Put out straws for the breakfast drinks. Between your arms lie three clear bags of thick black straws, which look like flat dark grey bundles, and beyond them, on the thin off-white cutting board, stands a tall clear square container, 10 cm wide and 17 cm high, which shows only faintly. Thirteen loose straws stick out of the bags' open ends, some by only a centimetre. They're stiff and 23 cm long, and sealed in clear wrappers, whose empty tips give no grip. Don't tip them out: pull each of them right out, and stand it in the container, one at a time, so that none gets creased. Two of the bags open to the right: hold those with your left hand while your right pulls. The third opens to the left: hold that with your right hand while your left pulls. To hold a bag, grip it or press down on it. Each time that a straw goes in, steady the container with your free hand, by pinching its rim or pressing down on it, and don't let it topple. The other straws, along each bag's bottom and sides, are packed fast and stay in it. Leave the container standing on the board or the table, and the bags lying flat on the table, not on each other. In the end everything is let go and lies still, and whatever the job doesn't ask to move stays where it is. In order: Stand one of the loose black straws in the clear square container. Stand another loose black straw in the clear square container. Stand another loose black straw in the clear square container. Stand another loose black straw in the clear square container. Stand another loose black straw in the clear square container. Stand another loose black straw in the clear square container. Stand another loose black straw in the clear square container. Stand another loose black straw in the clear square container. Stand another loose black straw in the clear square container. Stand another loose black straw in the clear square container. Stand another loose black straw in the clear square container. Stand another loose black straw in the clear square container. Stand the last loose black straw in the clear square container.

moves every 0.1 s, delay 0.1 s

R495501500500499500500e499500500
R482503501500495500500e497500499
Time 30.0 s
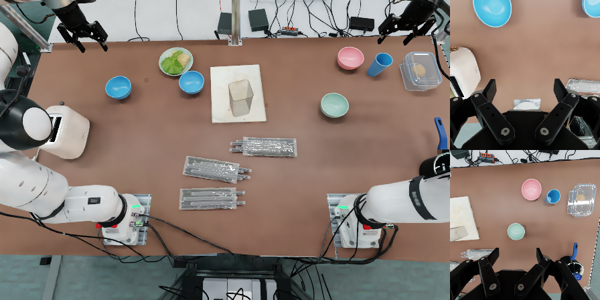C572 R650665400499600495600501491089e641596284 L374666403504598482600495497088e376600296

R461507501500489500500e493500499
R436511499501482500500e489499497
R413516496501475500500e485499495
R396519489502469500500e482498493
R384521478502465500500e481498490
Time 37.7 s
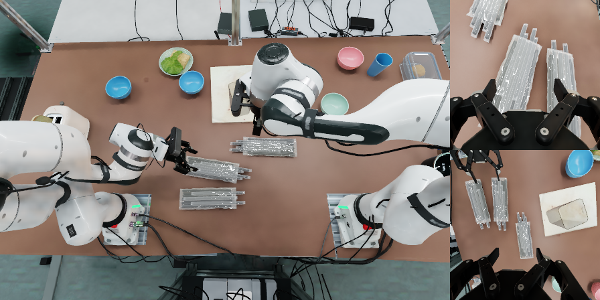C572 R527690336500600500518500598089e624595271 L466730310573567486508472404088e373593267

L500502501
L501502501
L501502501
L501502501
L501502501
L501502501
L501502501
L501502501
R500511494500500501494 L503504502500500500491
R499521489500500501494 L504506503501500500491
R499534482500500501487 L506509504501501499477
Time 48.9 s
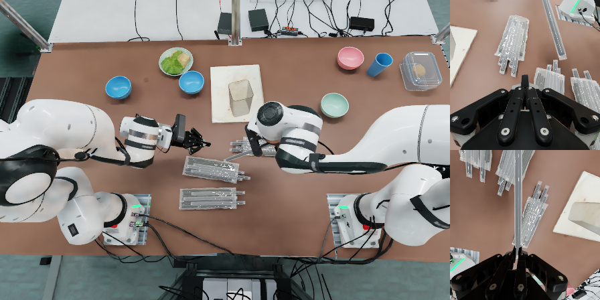C572 R548714326524596514470494595009e626594267 L478727330588548494504481402000e390595279

R478468528502481492491 L512485535499499495500
R478469528502481492491 L513485535499499495500
R480470526502481492491 L513486535499499495500
R480469527503481492491 L513485535500499495500
R480468527503480492491 L513485535500499495500
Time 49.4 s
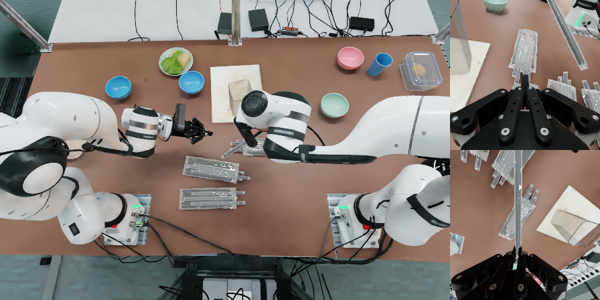C572 R541703339527593525450492586009e621595270 L481723341591542497505481402000e393596282

R481469526503481493491 L512485534500499495500
R481469526504481493491 L512484534499499495500
R482469527505481493491 L512483535499499495500
R483471525504482493491 L512484533499500495500
R484471526505481493491 L513483535500500495500
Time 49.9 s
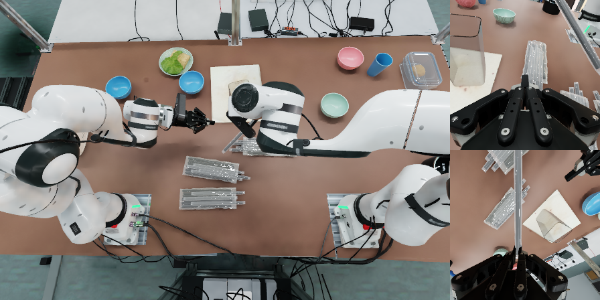C572 R534692351526588539431489572009e618596272 L484718352593537499506482402000e397598286

R484470528506481493491 L513483536500500494500
R485473526506483494491 L512484533499499495500
R485473528507482494491 L513484535499499495500
R484472531508481494491 L514483537499499494500
R487476528507483495491 L514483534500499495500
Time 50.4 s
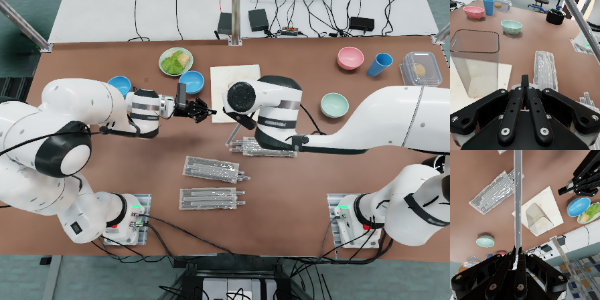C572 R528682362522581554417487555009e617597273 L486714363595531500506483402000e401601290

R488476531508483495491 L517484536500499494500
R489474534510482494491 L520483538500499494500
R492478529508485495491 L520485533500498494500
R493478530509484495491 L526486536500498494500
R493475534512483494491 L533487537500497493500
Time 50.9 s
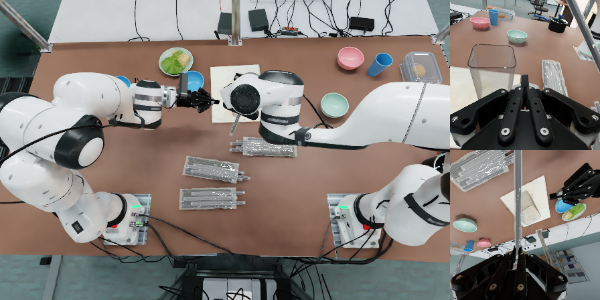C572 R523673374514572568408485535009e617597273 L490711374596526501505484401000e405605295

R494473537515481493491 L541489536500498493500
R496474538516481493491 L548492534500498493500
R499478537517482492491 L549495528500499494500
R502480535518483492491 L548497523500499495500
R504482533520484493491 L535496517499499496500
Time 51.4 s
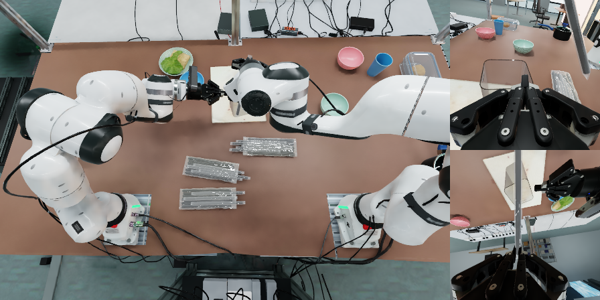C572 R520662389501553585401487510009e618597275 L502710383598521502505486401000e412611300

R505485529519486494491 L524493513499499496500
R506491520513491496491 L515490510499498497500
R507493516511493496491 L511488508499498497500
R505492514511494496491 L509486506498498497500
R505493514511494497491 L509487506498498497500
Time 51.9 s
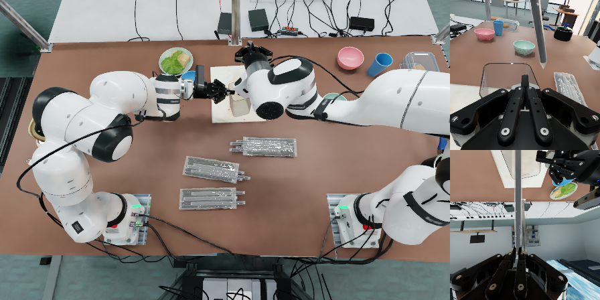C572 R520657400491532594400493493009e618597277 L507712386598520502505486401000e416614302

R507495513509495497491 L508489505499498497500
R507497511507496498491 L506492502
R507497509506497498491 L503496501
R507496508506497498491
R507496508506497498491
